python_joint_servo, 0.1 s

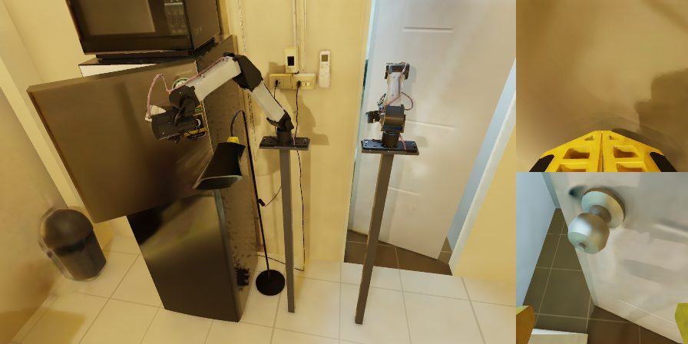R joints -6 157 80 41 -9 -7, 569 -240 1105, 81 8 -58, 10 -99 0, 94. L joints 143 124 108 -68 66 42, -260 591 1439, 50 76 -40, 78 -21 59, 0. Camera -1170 -4 1919, 79 24 -56, 23 -97 -9
right.servo_j([-0.100, 2.739, 1.400, 0.714, -0.159, -0.122])
right.gripper.move(0.094)
left.servo_j([2.502, 2.158, 1.890, -1.184, 1.152, 0.742])
left.gripper.move(0.000)

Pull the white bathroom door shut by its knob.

right.servo_j([-0.089, 2.808, 1.477, 0.761, -0.186, -0.109])
left.servo_j([2.504, 2.167, 1.894, -1.203, 1.170, 0.742])
